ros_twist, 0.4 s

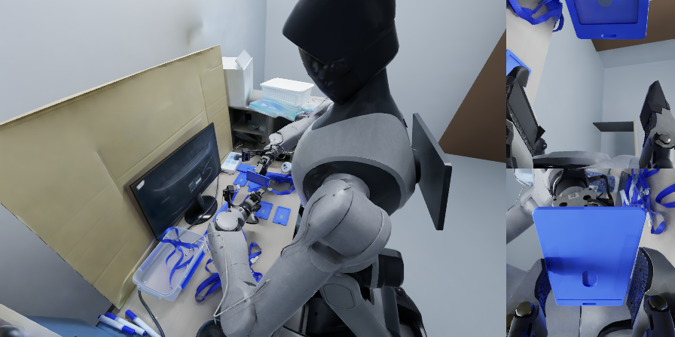R 309 -185 208, 9 99 -13, 13 -14 -98, 64. L 261 -99 189, -24 -96 -16, -31 -8 95, 80. Camera 72 552 856, 26 -75 -61, -94 -33 0

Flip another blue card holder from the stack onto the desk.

right_twist: {linear: {x: -0.002, y: 0.041, z: 0.001}, angular: {x: 0.16, y: -0.01, z: 0.01}}
right_gripper: {position: 0.059}
left_twist: {linear: {x: 0.025, y: -0.066, z: 0.034}, angular: {x: -0.41, y: 0.41, z: 0.35}}
left_gripper: {position: 0.080}
